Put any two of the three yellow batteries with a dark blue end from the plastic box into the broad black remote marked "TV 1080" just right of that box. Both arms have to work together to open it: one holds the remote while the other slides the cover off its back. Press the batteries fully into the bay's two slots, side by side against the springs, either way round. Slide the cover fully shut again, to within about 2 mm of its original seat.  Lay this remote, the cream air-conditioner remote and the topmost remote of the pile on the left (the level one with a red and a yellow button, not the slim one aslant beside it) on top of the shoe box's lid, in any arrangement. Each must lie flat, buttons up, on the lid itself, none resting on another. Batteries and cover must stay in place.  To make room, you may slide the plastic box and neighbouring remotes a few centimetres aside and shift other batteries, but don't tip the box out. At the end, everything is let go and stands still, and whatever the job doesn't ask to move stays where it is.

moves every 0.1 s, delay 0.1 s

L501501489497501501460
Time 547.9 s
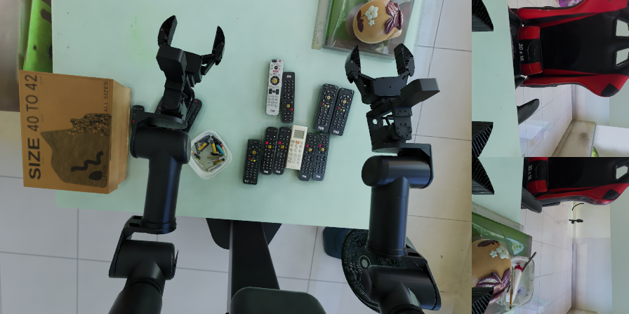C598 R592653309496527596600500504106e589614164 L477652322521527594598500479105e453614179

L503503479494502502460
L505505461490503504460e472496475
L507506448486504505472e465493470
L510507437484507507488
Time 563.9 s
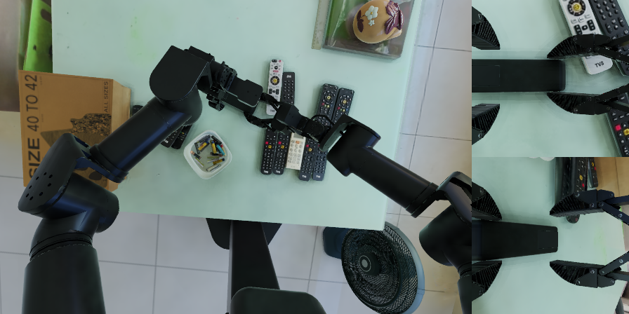C598 R512692271426557536543500590051e603597202 L493684279515599492457500410069e435592220

R500500500500500500490
hold
hold
hold
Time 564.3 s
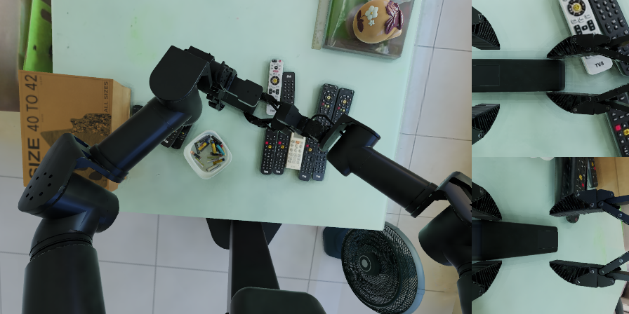C598 R512692271426557536543500590051e603597202 L493684279515598492457500410069e435592220

hold
L500503501500500500460
L500506501500500500460
L499507501500499500460
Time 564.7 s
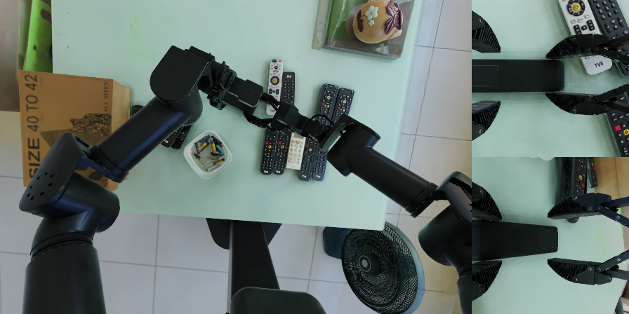C598 R512692271426557536543500590051e603597202 L494684279516598492457500410052e435592220

L498508501500499500460
L498509500500500500469
L498507500500500500481
L499507499
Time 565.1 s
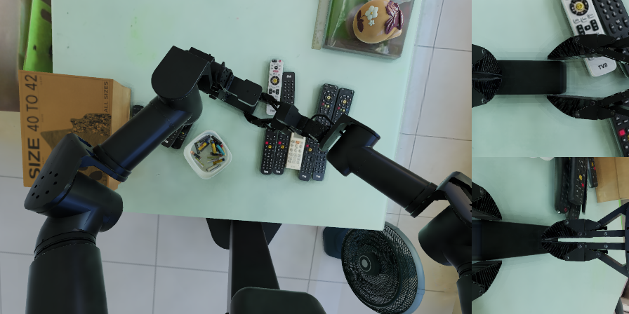C598 R512692271426557536543500590051e602597202 L493687280516598493457500410001e436592220

L499508500
L499508499
L499506500
L499504500
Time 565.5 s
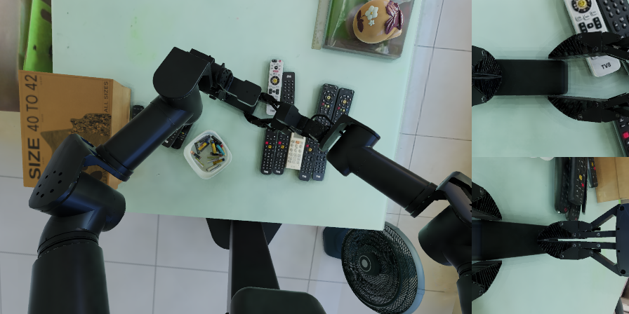C598 R512692271426557536543500590051e602597202 L493689280516598493457500410000e437593220

L499504500
L499504500
L499505500
L499505499
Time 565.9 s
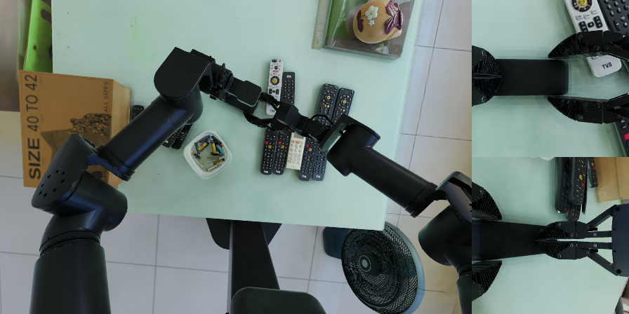C598 R512692271426557536543500590051e602597202 L493690280516598492457500410000e438593220

L500500500
hold
L500500499
hold
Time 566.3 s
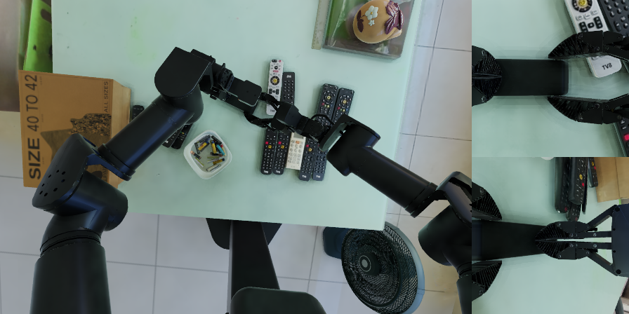C598 R512692271426557536544500590051e602597202 L494690280516598493457500410000e438593220

L499502499
L498505498
L495505499
L493504501
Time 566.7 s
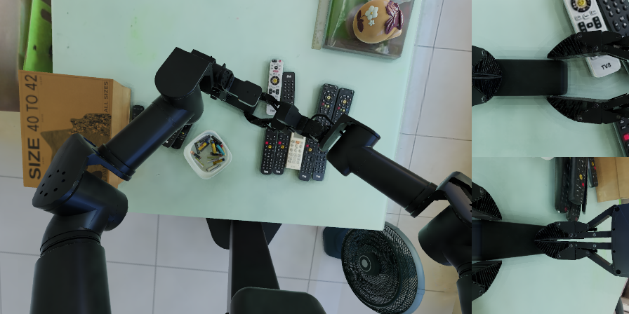C598 R512692271426557536544500590051e602597202 L494690280516598493457500410000e438593220

L491503502
L489503503
L487504504
L486503504
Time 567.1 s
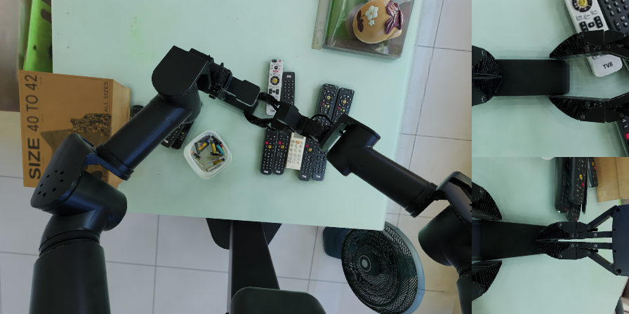C598 R512692271426557536544500590051e602597202 L493690281517598492456501410000e438593220

L486503504
L486503503
L489498502
L491493501
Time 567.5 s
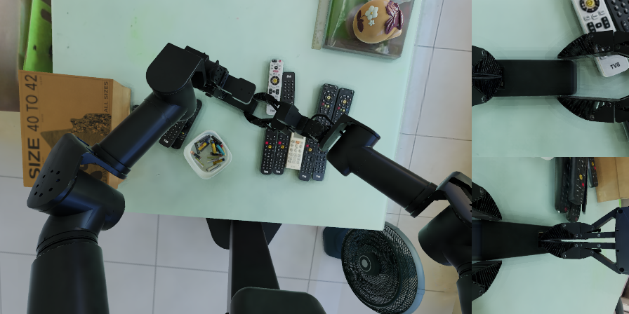C598 R512692271426557536543500590051e602597202 L490690282517598493456501410000e437592221

L489494504501500504540
L487497508503500505540
L484499509504500506535
L485499508503500506516
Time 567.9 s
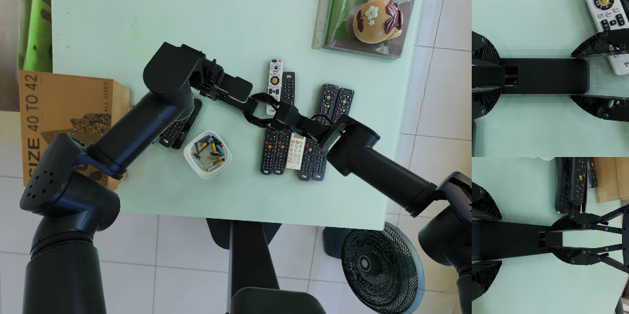C598 R512692271426557536543500590051e602597202 L485689283511599495457500410031e435591221

L489499507502500505506
L491498506502500504500
L494499504
L495499503501500502500
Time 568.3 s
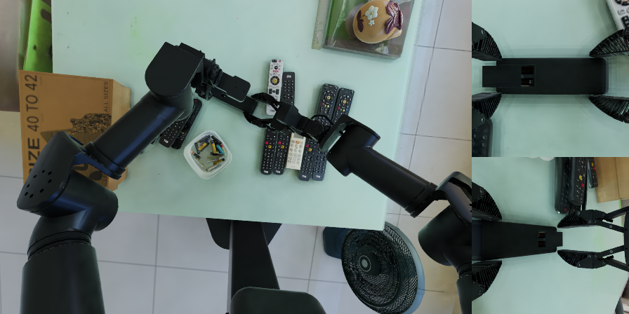C598 R512692271426557536543500590051e602597202 L481689285505600497457500410041e435591221

L493499504502500503500
L491499505502500503500
L492499505501500503500
L494499504
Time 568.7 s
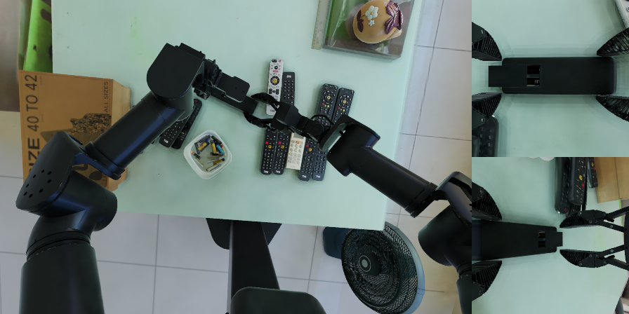C598 R512692271426557536543500590051e602597202 L479689286501600499457500410041e435590221

L497500502
hold
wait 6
L500502501
L500505501
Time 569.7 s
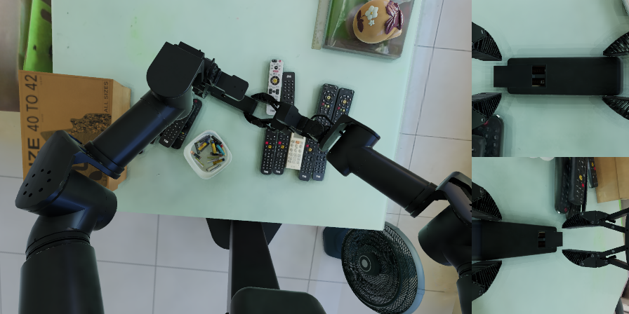C598 R512692271426557536543500590051e602597202 L477689287500600499457499410041e435590221

L500507501501501500500
L500506500
L500505499
L500505498
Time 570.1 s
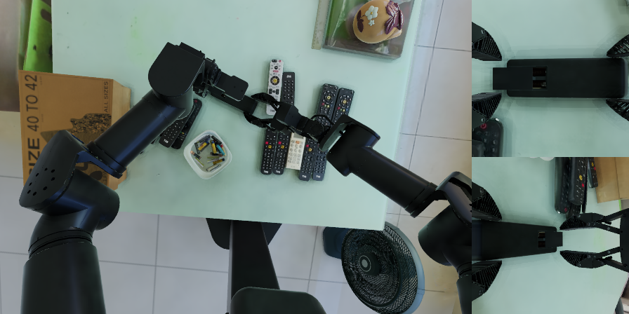C598 R512692271426557536543500590051e602597202 L477691288500600501457500410041e436591222

L500504498
L500503498
L501502498500500500460
L500501498500500500460
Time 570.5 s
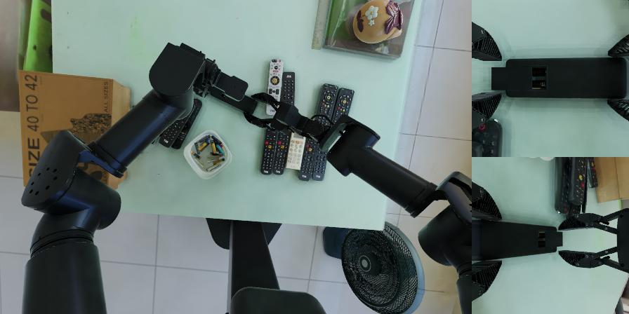C598 R512692271426557536543500590051e602597202 L477692288500600501457500410037e436591222

L501501498500500499468
L501501498500500499473
L500501499500500500473
L500501499500500500473
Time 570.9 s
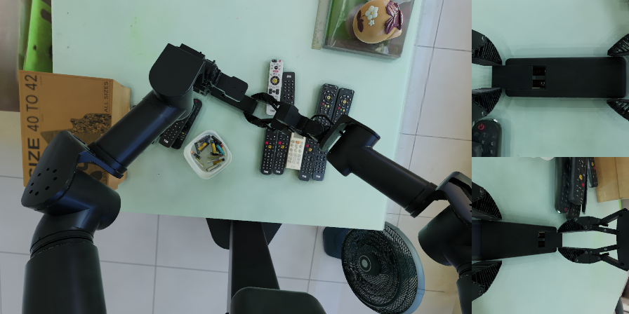C598 R512692271426557536544500590051e602597202 L477692288500600501457501410029e436591222

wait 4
L496494501
L493488503
L485489515
L482492525
L484494522
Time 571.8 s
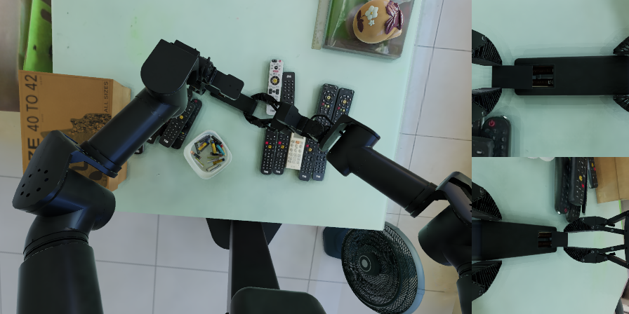C598 R512692271426557535543500590051e602597202 L475690288500600500456500410029e434590222

L489497518
L491500517
L489500517
L493500511
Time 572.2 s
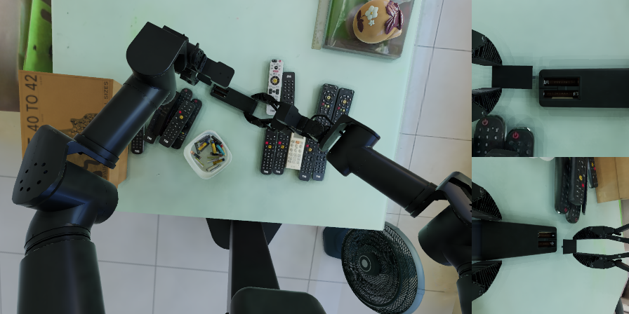C598 R512692271426557536543500590051e602597202 L468689296500600500457500410029e437587225

L497503506
L500506503
L500507502
L500506502
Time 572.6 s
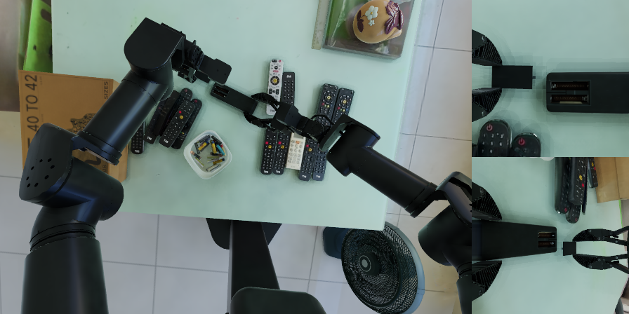C598 R512692271426557536543500590051e602597202 L467692298500600501457501410029e440587227

L500503502
L500503502
L500505503
L500505503
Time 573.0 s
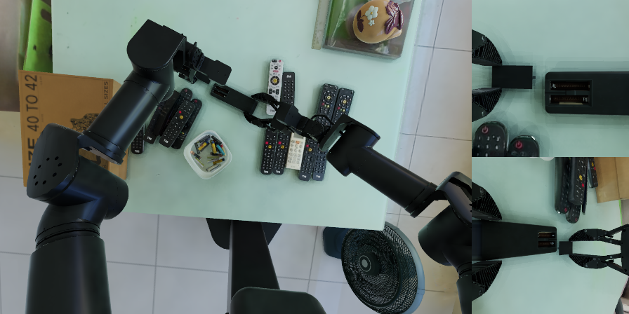C598 R512692271426557536543500590051e602597202 L467694298500600501457501410029e441588227

L500501503
hold
L499500500501500500515
L499500500501500500515
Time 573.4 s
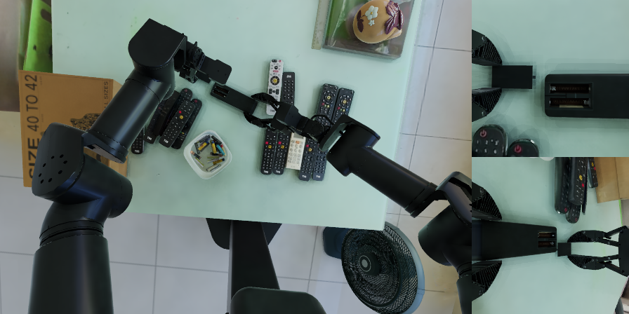C598 R512692271426557536543500590051e602597202 L468695298500600501457501410029e443588228

L499500500500500500513
L500499502500500500505
L500499502
hold
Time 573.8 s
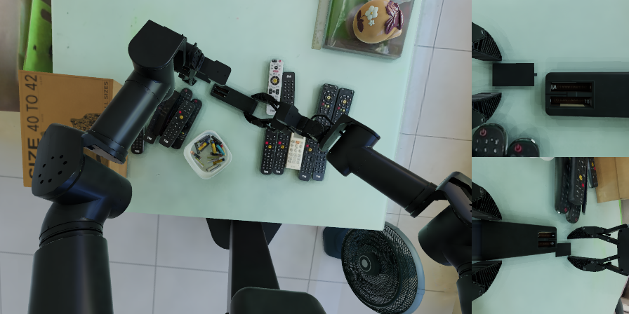C598 R512692271426557536543500590051e602597202 L467695298500600501457501410041e443588227

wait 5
L500490500
L500480499
L501475485501492500485
L502475471501486500485
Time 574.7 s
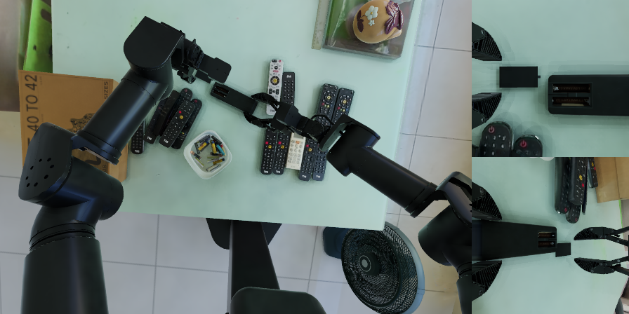C598 R512692271426557536543500590051e602597202 L467691299500600501457501410041e440587227

L505477453501480499488
L505476446502475499495
L506481440502474499500
L506484440502474499500
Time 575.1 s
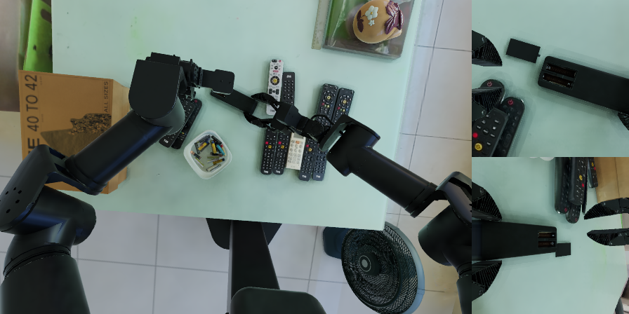C598 R512692271426557536543500590051e602597202 L467679281498600505490505401027e424590213

L505489440502473499500
L505494441502473499500
L505500441502473499500
L506503440502473499500
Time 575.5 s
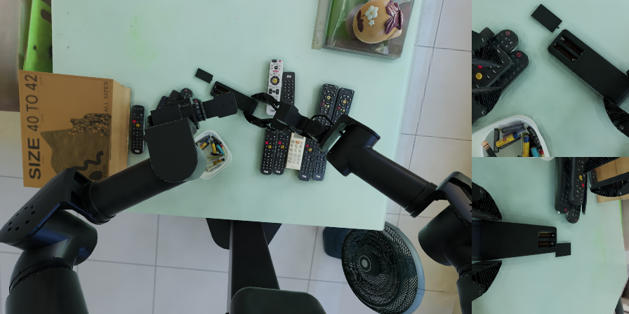C598 R512692271426557536543500590051e602597202 L467674260495599509530510405027e423597201

L506507438501474498500
L499509434501469500500e562543399
L497518437499472500500e557531411
L493526444497477501500e546517429
